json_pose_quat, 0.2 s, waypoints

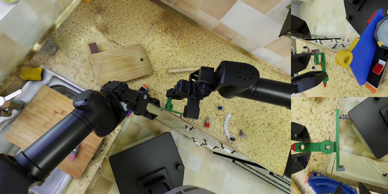R 415 -185 103, 3 17 -99, 56 81 16, 22. L 373 -78 161, -39 -57 -72, 76 -64 9, 30. Camera 363 79 799, 13 -20 -97, -36 -92 14
{"right": {"position": [0.415, -0.185, 0.103], "rotation": [0.010, -0.293, -0.952, -0.085], "gripper": 0.022}, "left": {"position": [0.373, -0.078, 0.161], "rotation": [0.195, 0.848, 0.377, -0.319], "gripper": 0.030}}

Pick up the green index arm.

{"right": {"position": [0.415, -0.174, 0.106], "rotation": [0.008, -0.296, -0.951, -0.090], "gripper": 0.000}, "left": {"position": [0.367, -0.083, 0.162], "rotation": [0.199, 0.840, 0.384, -0.329]}}
